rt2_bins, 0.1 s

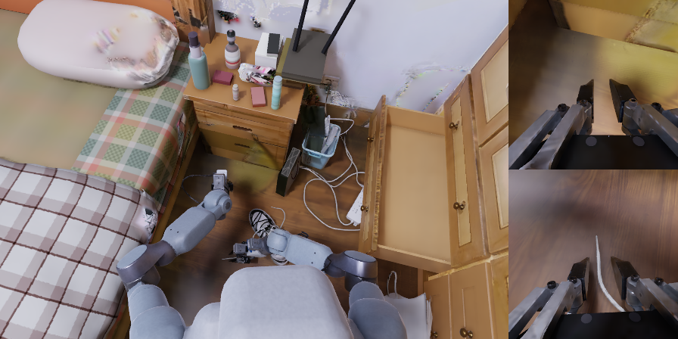R 342 116 10, -2 68 -73, 100 3 0, 28. L 659 133 151, 67 -3 -74, -4 -100 0, 19. Camera 27 38 1448, 47 -3 -88, -5 -100 1

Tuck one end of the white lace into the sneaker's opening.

0 128 128 128 127 128 128 255 128 128 128 128 128 128 205
